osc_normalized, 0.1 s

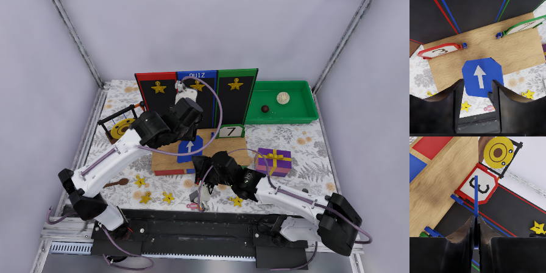R 223 28 197, 34 78 -52, -5 57 82, 5. L 287 55 307, 71 -14 -69, -18 -98 1, 42. Camera -148 -20 999, 51 1 -86, 4 -100 1

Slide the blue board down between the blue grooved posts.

[0.006, 0.021, 0.005, -0.114, -0.067, -0.056, 1.00, 0.000, 0.000, 0.000, 0.000, 0.000, 0.000, 0.01]
